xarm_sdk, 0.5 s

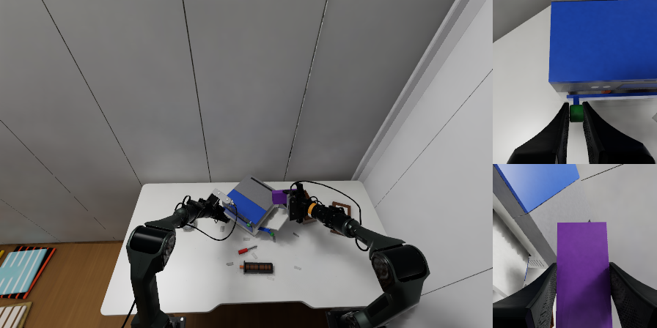R 428 -134 203, 68 55 -48, 53 7 84, 50. L 440 138 99, 49 -41 -77, -64 -77 0, 13. Camera -84 59 985, 67 -3 -74, -3 -100 2
right.set_servo_cartesian([428.1, -134.5, 203.1, 119.6, -14.2, 120.9])
right.set_gripper_position(425)
left.set_servo_cartesian([440.5, 137.9, 98.6, -180.0, -39.4, -39.8])
left.set_gripper_position(110)

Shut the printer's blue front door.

right.set_servo_cartesian([428.1, -134.4, 203.0, 119.6, -14.2, 120.9])
right.set_gripper_position(334)
left.set_servo_cartesian([445.9, 133.1, 100.9, -180.3, -39.8, -39.6])
left.set_gripper_position(0)
